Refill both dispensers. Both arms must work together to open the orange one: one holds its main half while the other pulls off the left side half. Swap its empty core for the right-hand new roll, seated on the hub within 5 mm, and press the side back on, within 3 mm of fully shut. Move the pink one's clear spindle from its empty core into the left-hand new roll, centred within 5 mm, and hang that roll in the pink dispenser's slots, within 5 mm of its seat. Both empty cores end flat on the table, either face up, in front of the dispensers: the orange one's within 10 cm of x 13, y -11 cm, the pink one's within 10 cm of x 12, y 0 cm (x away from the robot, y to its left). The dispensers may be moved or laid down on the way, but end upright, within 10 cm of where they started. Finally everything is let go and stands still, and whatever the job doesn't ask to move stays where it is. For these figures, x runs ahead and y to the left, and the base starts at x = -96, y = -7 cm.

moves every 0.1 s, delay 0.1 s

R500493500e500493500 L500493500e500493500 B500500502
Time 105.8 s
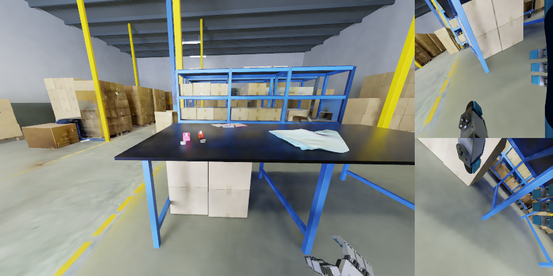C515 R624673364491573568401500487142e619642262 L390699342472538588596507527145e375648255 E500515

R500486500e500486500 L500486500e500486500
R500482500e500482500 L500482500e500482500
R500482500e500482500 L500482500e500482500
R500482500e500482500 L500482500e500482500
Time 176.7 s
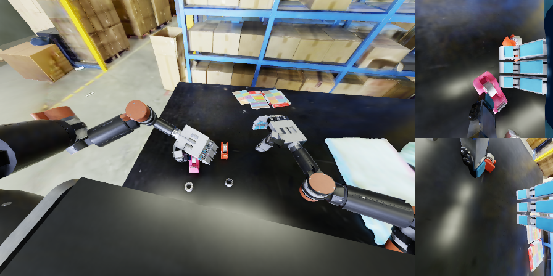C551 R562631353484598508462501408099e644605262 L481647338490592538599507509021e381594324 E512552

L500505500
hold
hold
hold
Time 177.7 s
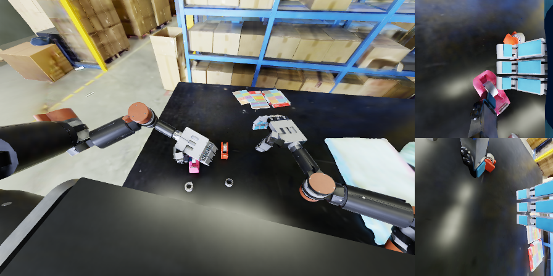C551 R562631353484598508462501408099e644605262 L481650338490592538599507509014e381596323 E512552

L500502500
L500502500
L500502500
L500500500
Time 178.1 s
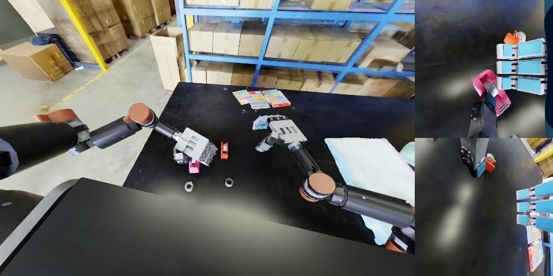C551 R562631353484598508462501408099e644605262 L481650337490592538599507509014e381596323 E512552

L500500500
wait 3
L500500500500500500493
L500500500500500501493
hold
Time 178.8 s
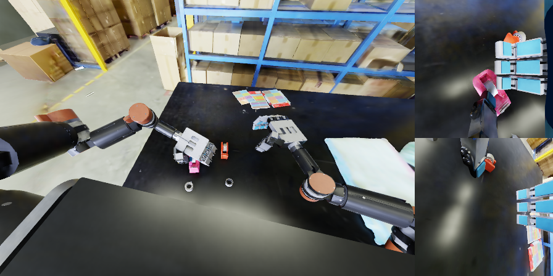C551 R562631353484598508462501408099e644605262 L481650338490592538599507509007e381596323 E512552

hold
L500499500
L500498500
L500494500
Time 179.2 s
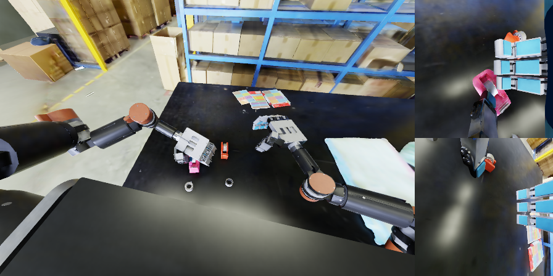C551 R562631353484598508462501408099e644605262 L482650337490592538599507509007e381596323 E512552

L500490500
L500494501
hold
hold
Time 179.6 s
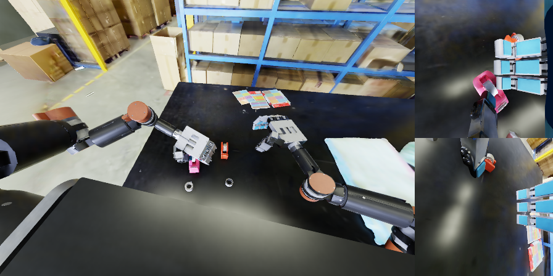C551 R562631353484598508462501408099e644605262 L481648338490592538599507509007e381594324 E512552

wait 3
L500490500
L500480500
L496477495501506499500
L492476489501512499500
L488487482501518499500
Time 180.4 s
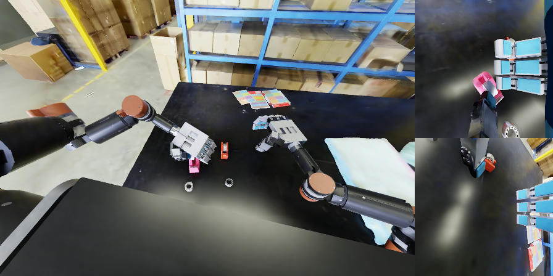C551 R561631353484598508462501408099e644605262 L480638335494592539600507500007e381591325 E512552

L485498476502523498500
L485501473501524498500
L485501472501524498500
L485501472501524498500
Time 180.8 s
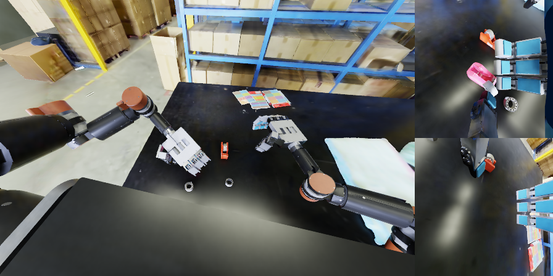C551 R562631353484598508462501408099e644605262 L473638323512590541593504463007e384590326 E512552

L484501472501524499500
L484501473501524499500
L485502474502525498500e516505498
L485502477502525498500e518505497
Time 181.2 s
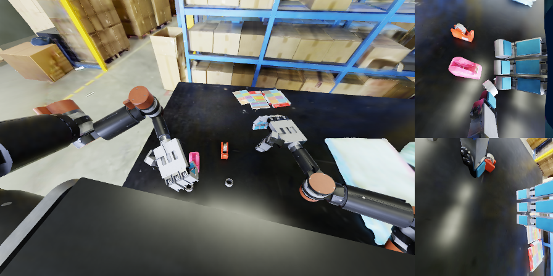C551 R562631353484598508462501408099e644605262 L465639311529589535572504430007e390590326 E512552

L485501479501524498500
L485502483501524499500
L485503486501524499500
L485502490501524498500
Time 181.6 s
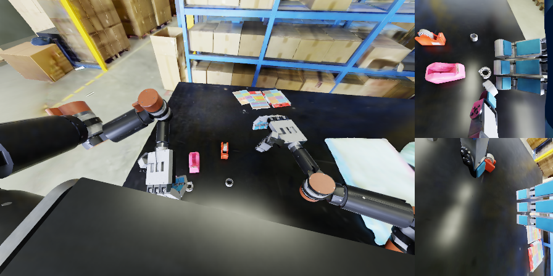C551 R562631353484598508462501408099e644605262 L459640304542588524544504410007e398590326 E512552

L485502493502525498500
L485503496502525499500
L485503499502524499500
L486509500502522499500e514488501
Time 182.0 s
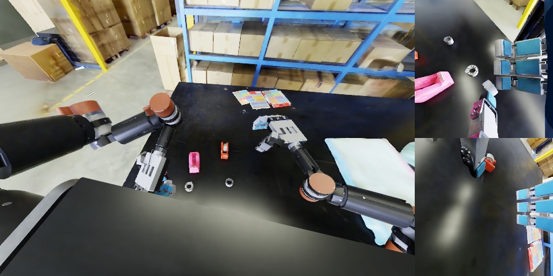C551 R562631353484598508462501408099e644605262 L451642301551586506502506400007e407588325 E512552

L487516501501520499500e512485502
L491520503501511500500
L497522501
L499517499
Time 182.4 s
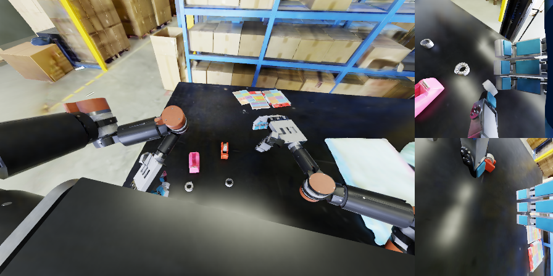C551 R562631353484598508462501408099e644605262 L448649302553585497484507402007e411586324 E512552

L500512499e505493501
L500507500e504488503
L498502502
L499498502501501501523
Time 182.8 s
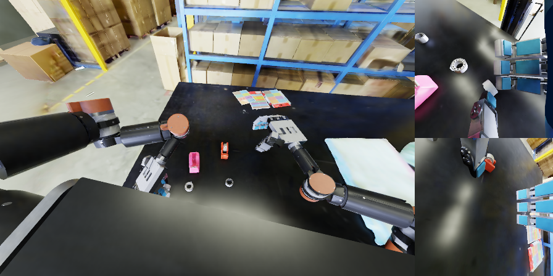C551 R562631353484598508462501408099e644605262 L448654301552585497484507402006e412586324 E512552

L498496504500501500523
L499497503500500500510
Le500494502
Le500495502
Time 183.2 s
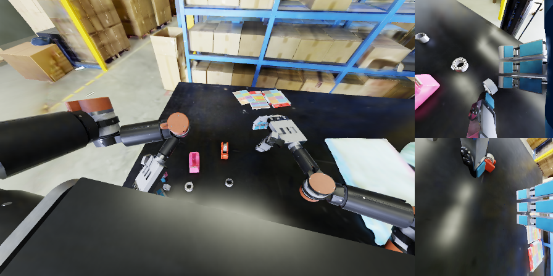C551 R562631353484598508462501408099e644605262 L447653302552585497483507402025e412585324 E512552

hold
hold
hold
L500490500
L500479500
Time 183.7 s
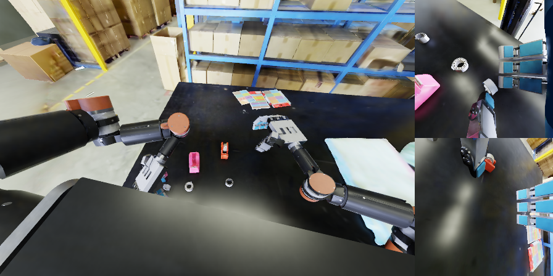C551 R562631353484598508462501408099e644605262 L447652302552586497483507402025e411583325 E512552

L500477500497492501500
L500479500495484502500
L501487501493480503505
L501495501492477503505
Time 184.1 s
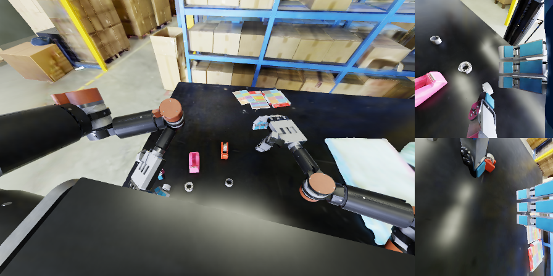C551 R562631353484598508462501408099e644605262 L447642302549587501504499400027e405580328 E512552

L501498501492476504505
L500498501492477504500
L500499501492477504505
L500499501492477505500
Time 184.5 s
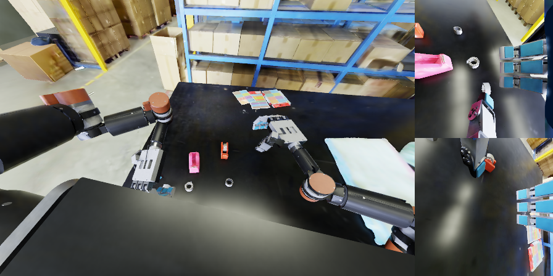C551 R562631353484598508462501408099e644605262 L448642302543590507536490407031e395582329 E512552

L501500501491478505500e471516495
L500501501490478505500e470518493
L502501501489477504506
L501502502489478505506
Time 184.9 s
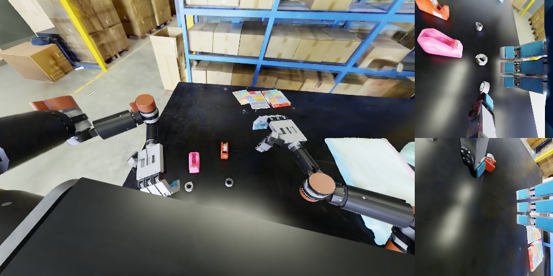C551 R562631353484598508462501408099e644605262 L449642303532595506570481431035e381587326 E512552

L500503502489478505505
L501504502489478503500
L501506502488479503505e471514485
L501506502487479503500
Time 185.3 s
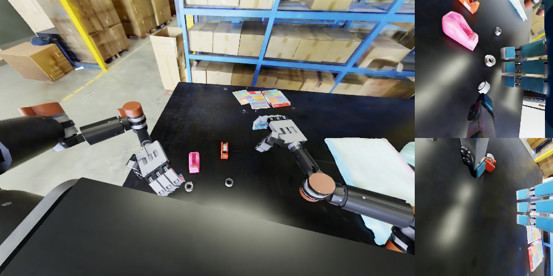C551 R562631353484598508462501408099e644605262 L450643304526597500588476459039e369591322 E512552

L502506502487478502505
L501507502488479502500
L499505501493489501500
L498502499
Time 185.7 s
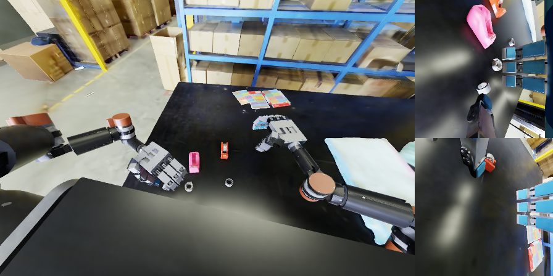C551 R561631353484598508462501407099e644605262 L450646304525596489596474493043e358595316 E512552

hold
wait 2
L502508501501502500500
L503518502501505500500
L502518501500504500500
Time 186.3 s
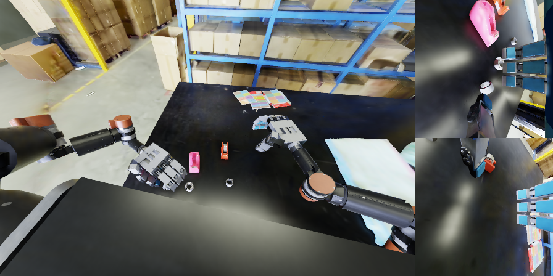C551 R561631353484598508462501408099e644605262 L450650305524596489596475489043e361597316 E512552

L502515500
L501511500
L500508500
L501505500500500500494
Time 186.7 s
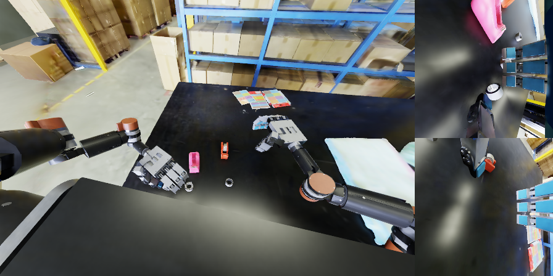C551 R561631353484598508462501408099e644605262 L451655305524596489596475488043e366600316 E512552

L502502499500500500494
L502501499500500500490
L501500500500500500492
L501500500500500500493
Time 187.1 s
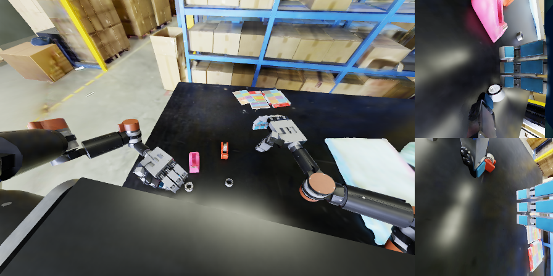C551 R561631353484598508462501408099e644605262 L451656305524596489596475488028e367601316 E512552

L501500500500500500493
hold
hold
hold
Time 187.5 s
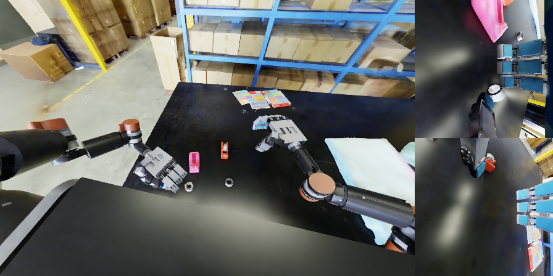C551 R561631353484598508462501408099e644605262 L452656305524596489596475488022e366601316 E512552

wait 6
L499498499504501499500
L498497498507501498500
L498497496513500496500
L498497496520500495500
L496498495521501495500
